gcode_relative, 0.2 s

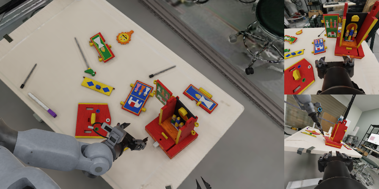R 435 43 29, 35 92 -17, 89 -27 36, 20. L 390 329 54, 69 12 -72, 16 -99 -1, 87. Camera 106 -6 1335, 28 31 -91, 74 -67 0

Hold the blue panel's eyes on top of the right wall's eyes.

T1 G91 G1 X12.5 Y-7.2 Z11.5 A-2.1 B-6.8 C-3.6 S18.9
T2 G91 G1 X4.2 Y41.6 Z3.1 A0.3 B-3.3 C6.7 S89.7
